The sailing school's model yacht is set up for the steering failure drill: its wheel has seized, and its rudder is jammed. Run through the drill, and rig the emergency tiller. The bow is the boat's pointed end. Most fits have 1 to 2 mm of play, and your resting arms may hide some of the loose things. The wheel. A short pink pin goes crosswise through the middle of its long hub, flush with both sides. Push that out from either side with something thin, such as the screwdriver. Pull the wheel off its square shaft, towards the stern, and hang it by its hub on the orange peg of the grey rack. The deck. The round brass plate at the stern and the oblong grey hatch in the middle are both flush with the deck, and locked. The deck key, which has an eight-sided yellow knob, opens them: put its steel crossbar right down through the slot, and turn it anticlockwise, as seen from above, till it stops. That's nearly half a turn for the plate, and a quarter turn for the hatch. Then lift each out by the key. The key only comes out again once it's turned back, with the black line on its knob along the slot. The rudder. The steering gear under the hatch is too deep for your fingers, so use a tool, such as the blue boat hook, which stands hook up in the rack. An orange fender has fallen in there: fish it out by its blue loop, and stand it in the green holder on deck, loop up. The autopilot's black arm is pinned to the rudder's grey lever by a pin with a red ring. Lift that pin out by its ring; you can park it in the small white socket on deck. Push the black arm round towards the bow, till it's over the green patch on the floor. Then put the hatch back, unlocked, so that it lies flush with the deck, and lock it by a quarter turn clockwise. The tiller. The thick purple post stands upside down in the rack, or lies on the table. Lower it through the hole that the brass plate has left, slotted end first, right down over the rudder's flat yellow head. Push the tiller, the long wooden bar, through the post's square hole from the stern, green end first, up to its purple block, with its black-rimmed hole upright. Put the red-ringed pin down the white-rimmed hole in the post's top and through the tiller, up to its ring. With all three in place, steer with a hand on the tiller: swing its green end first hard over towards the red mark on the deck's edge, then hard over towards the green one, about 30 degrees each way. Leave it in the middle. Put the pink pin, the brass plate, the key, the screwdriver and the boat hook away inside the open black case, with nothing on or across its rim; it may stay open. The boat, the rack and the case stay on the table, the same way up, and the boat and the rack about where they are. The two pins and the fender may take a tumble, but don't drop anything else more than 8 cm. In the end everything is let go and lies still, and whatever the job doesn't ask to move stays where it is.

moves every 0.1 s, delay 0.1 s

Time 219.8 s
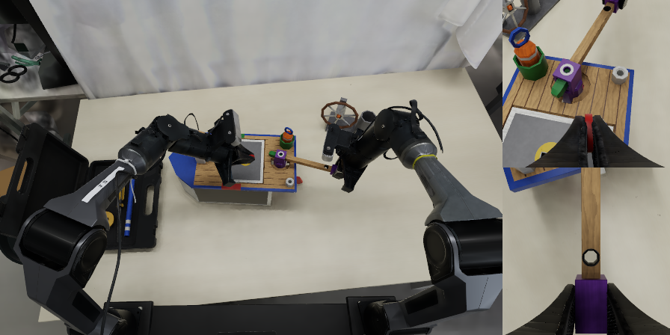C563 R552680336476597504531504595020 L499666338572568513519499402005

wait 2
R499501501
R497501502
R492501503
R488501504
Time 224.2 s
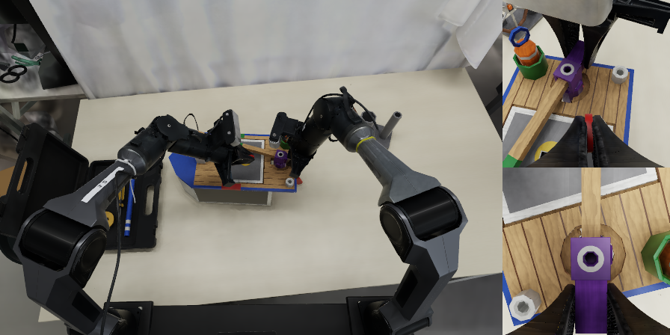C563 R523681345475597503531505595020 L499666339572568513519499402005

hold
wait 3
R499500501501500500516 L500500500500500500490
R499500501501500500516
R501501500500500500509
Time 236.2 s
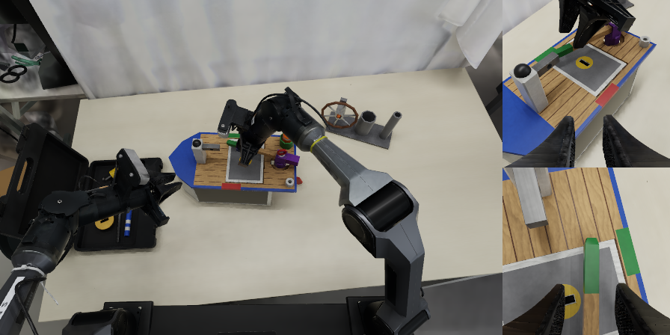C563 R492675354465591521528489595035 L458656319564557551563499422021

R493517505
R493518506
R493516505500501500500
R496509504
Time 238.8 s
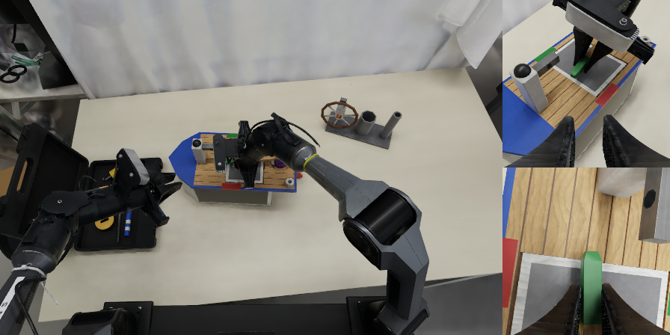C563 R488683343465591522486471595014 L458656319564557551563499422021

R511499468511471491500
R512499474509476492500
R512499479507481494500
R509499487504488496500
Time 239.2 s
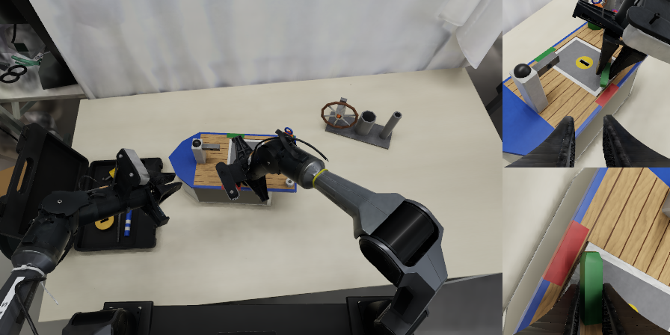C563 R491683334465591522457463583015 L458656319564557551563499422021

R506499492503493497500
R504499495502496499500
R504499496501497499500
R504499496501497498500
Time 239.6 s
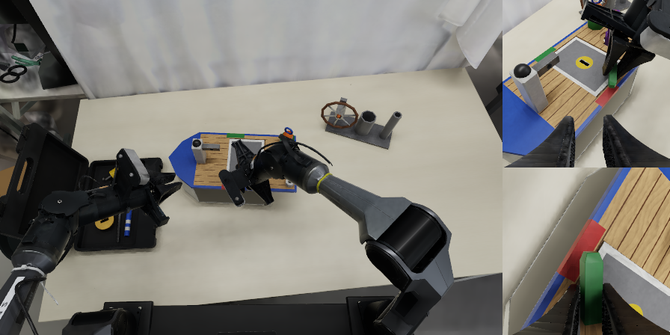C563 R492683332465591523452462579015 L458656319564557551563499422021

R504499496500497498500
R503499496500497498500
R503499497
R503499498
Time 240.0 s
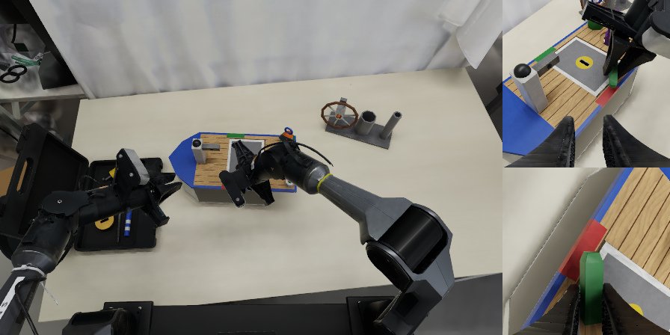C563 R492683332465591523451461578015 L458656319564557551563499422021

R502499498
R502499499
R502499499
R501499499
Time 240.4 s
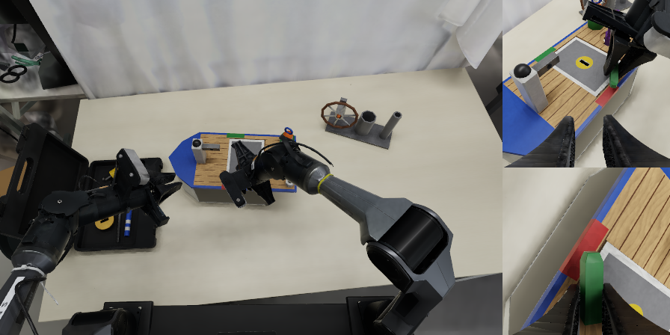C563 R492683331465591523450461577015 L458656319564557551563499422021

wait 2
R500499503499503501500
R498499507497507502500
R494499516494515504500
R490499524491523507500
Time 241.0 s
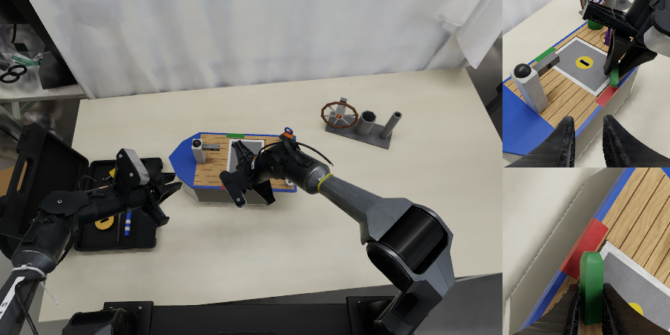C563 R493683332466591522450463578015 L458656319564557551563499422021

R488500533490530510500
R487502539490535511500
R490504540488536512500
R493506541488537512500
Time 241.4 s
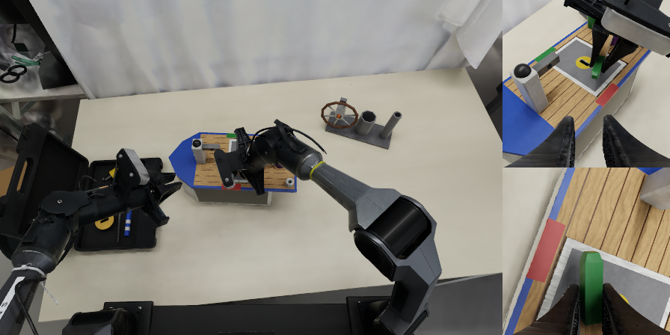C563 R490681339467592521473470592015 L458656319564557551563499422021

R497507542487538513500
R501507543487540513500
R506506543486541514500
R509506542485541514500
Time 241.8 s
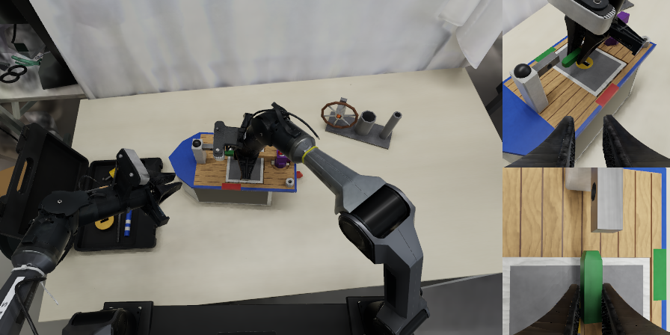C563 R489681350467592521508480598014 L458656319564557551563499422021

R512506539486540513500
R513507536486538513500
R511507529489532511500
R508508524491526510500
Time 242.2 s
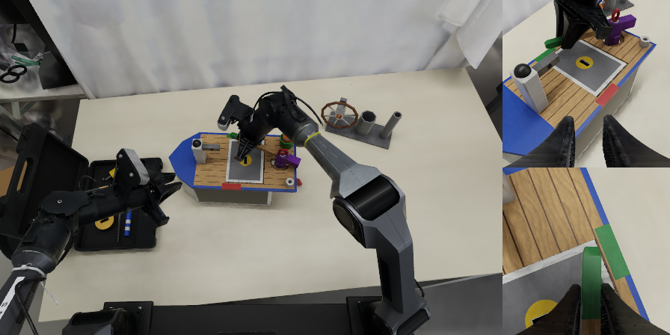C563 R493680360467592521545496589013 L458656319564557551563499422021

R502507517494518508500
R498507512496512506500
R496507510498509505500
R496507510499508505500
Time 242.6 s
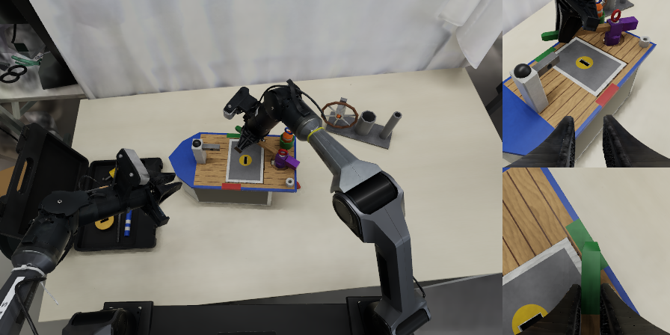C563 R495681363467592521556502583013 L458656319564557551563499422021

R496507510499507505500
R496507510499507505500
R496505509500506505500
R497502507501504503500
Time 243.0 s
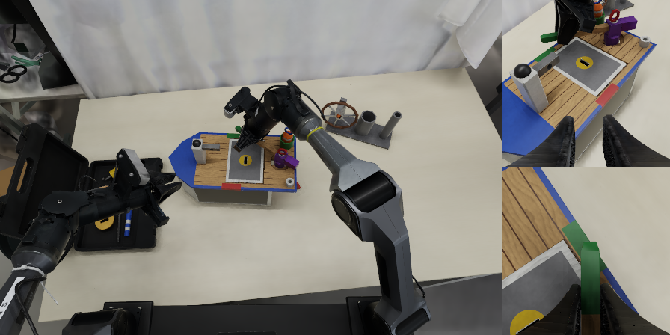C563 R495682364466592520559504580013 L458656319564557551563499422021

R497500504501502502500
R498500502
hold
hold
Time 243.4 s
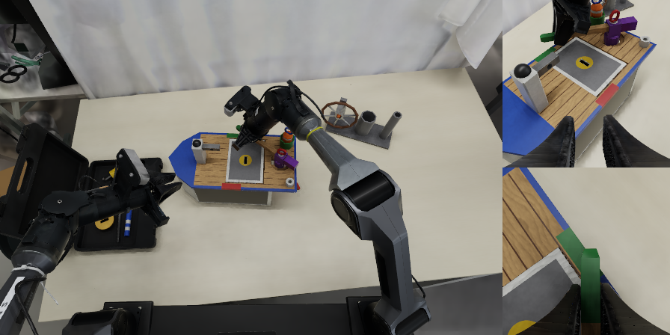C563 R494683365465591522562505579013 L458656319564557551563499422021

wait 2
R497499497502496499500
R494499494503493498500
R489500486506484496500
R486500479509477493500
R484499472511471491500
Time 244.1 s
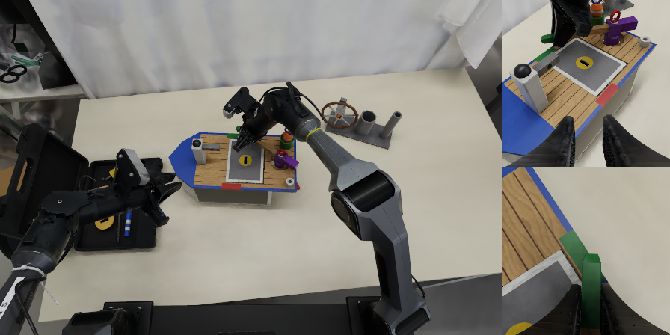C563 R493683365464591522556501583013 L458656319564557551563499422021

R484498469512469491500
R488497470511471491500
R492498473510474492500
R495498477508479493500
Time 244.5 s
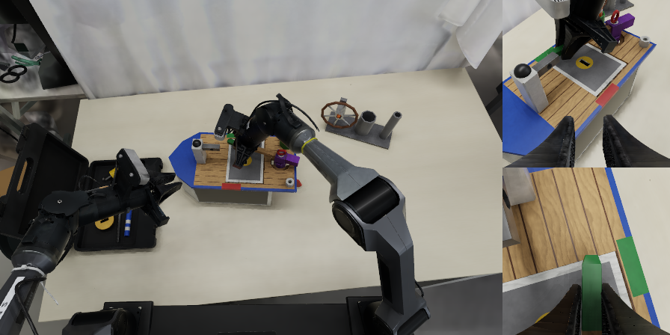C563 R488683356464590522529488595013 L458656319564557551563499422021

R497497481506483494500
R498497483505486495500
R499497484505487495500
R499497485505488495500
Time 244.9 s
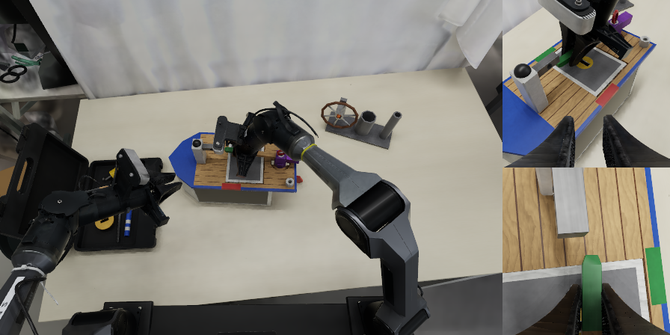C563 R487683351464591522513482597013 L458656319564557551563499422021

R499497486504489495500
R500497488504490496500
R500497489503492497500
R500497492502494497500
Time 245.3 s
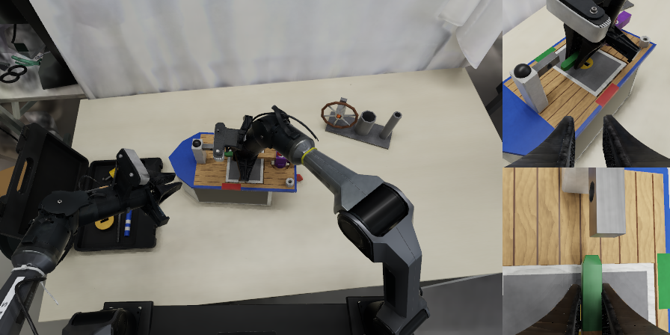C563 R487683349464591522504478597013 L458656319564557551563499422021

R500497493502495498500
R500497493501495498500
R500497493501495498500
R500498495501497498500
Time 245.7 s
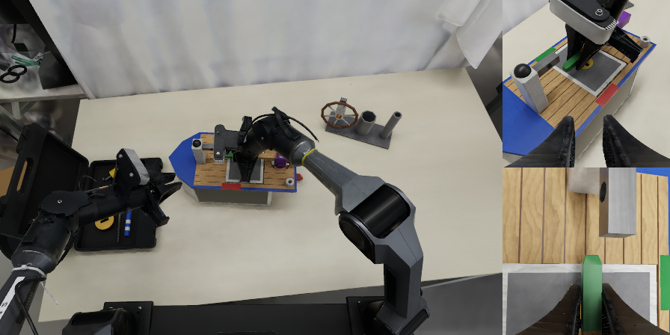C563 R487683348464591522502477597013 L458656319564557551563499422021

R500498496
R500498497
R500498499
hold
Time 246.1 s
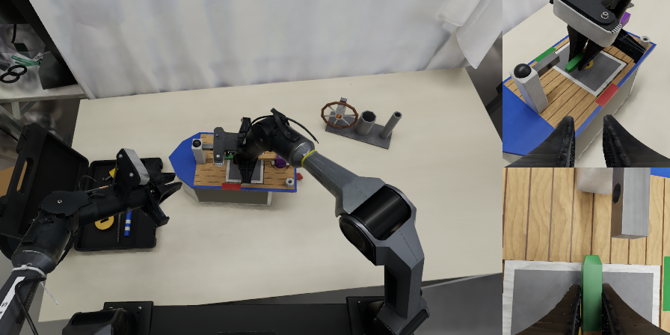C563 R487683347465591522499476597013 L458656319564557551563499422021

hold
R500498500
R501498502
R501498503499502501500
R502498505499503501500
R502498506499503501500
R502498506500503501500
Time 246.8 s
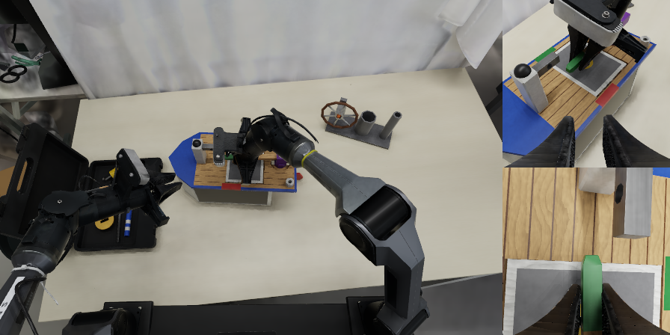C563 R488683347465591521499477597013 L458656319564557551563499422021

R501499506500503501500
R500499506500503501500
R500499506500503501500
R500499506500503501500
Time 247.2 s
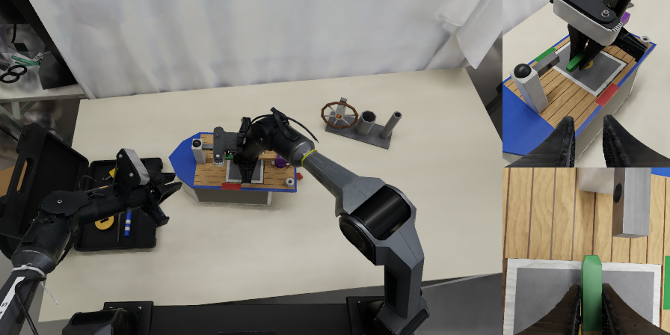C563 R488683347466592521499477597013 L458656319564557551563499422021

R500499506500503501500
R500499505
R499500503501501501523
R499501502501500501523
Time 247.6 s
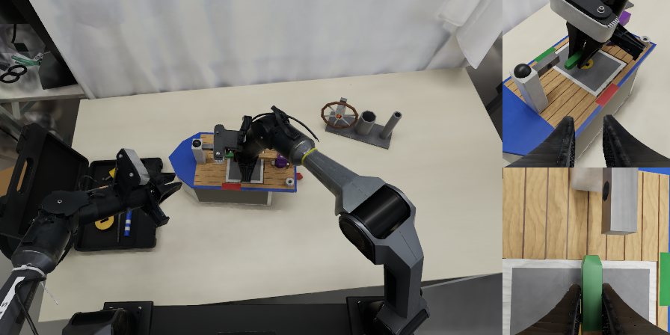C563 R488682348466591522502477597019 L458656319564557551563499422021

R500502501500500500511
R501503499
R501503498
R501504498
R501504498
R501503498
R503499497
R504495496
R508485493
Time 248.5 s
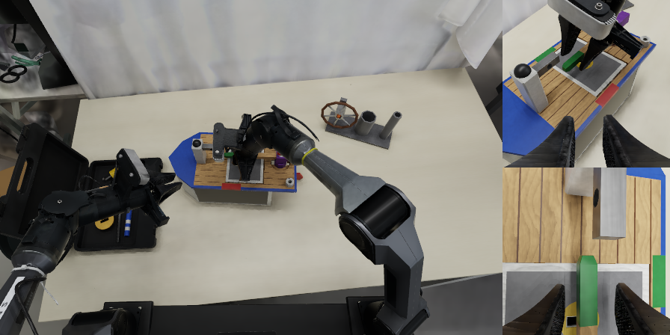C563 R487682348465591523502477597035 L458656319564557551563499422021

R511474491
R515466487
R517465484
R518466477
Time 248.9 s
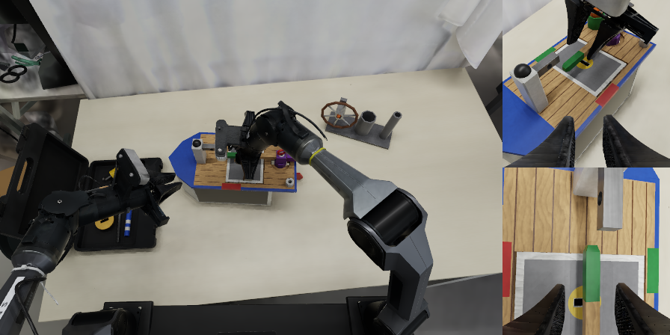C563 R491672345464591523501476597035 L458656319564557551563499422021

R518469471
R516476474
R512482479
R508491487
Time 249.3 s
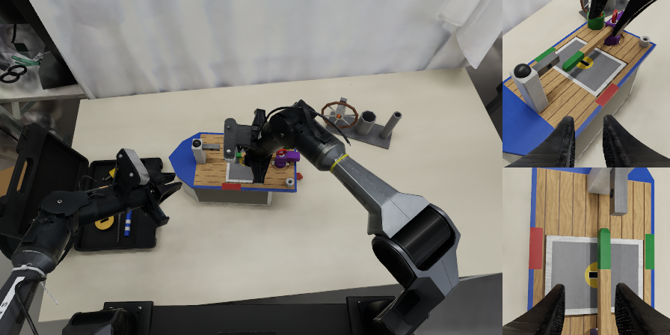C563 R496663338464590523503476597035 L458656319564557551563499422021

R504497492
R502500496
R502500497
R502500497
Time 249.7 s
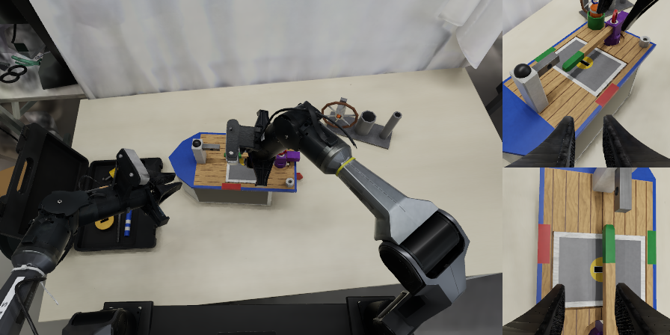C563 R496662337464591523503477597035 L458656319564557551563499422021

R502500497
R501500498
hold
hold
hold
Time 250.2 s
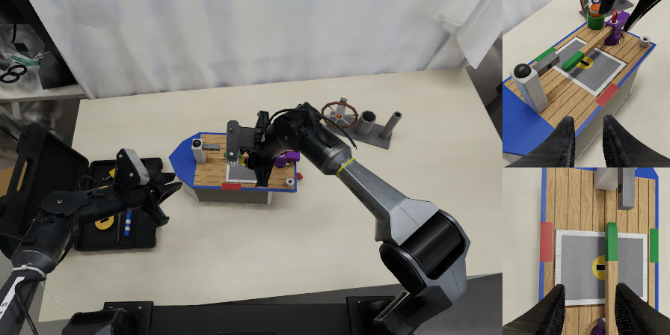C563 R497662336465591522503477597035 L458656319564557551563499422021

hold
hold
hold
hold
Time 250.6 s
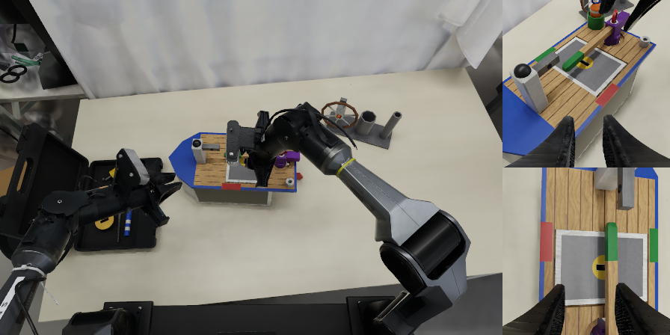C563 R497662336465591522503477597035 L458656319564557551563499422021

hold
hold
hold
hold
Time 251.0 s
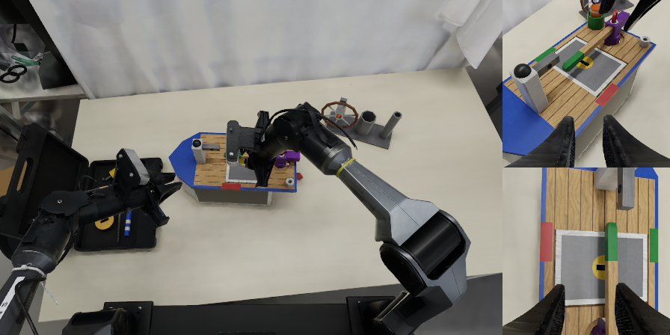C563 R497662336465591522503477597035 L458656319564557551563499422021

hold
hold
hold
hold
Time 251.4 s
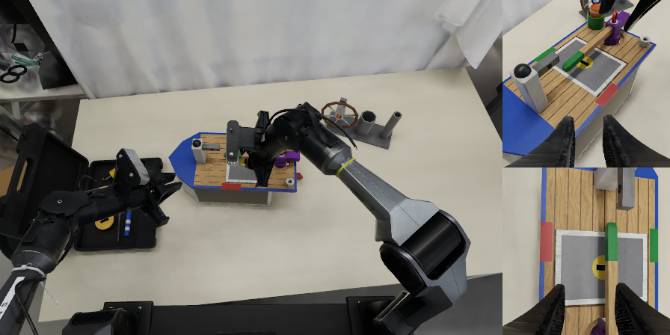C563 R497662336465591522503477597035 L458656319564557551563499422021

done
